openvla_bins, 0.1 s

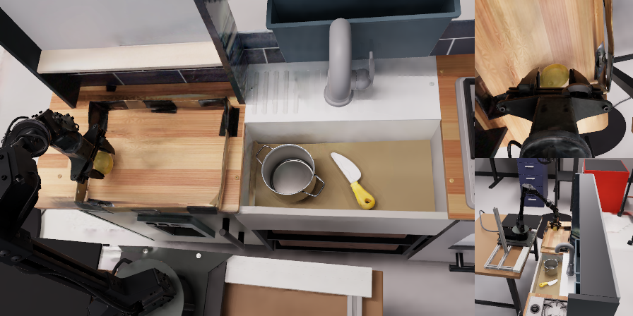R -238 6 776, 20 33 92, -30 92 -27, 39. Camera 700, -20 -33 -92

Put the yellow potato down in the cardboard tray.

128 128 129 128 128 128 79
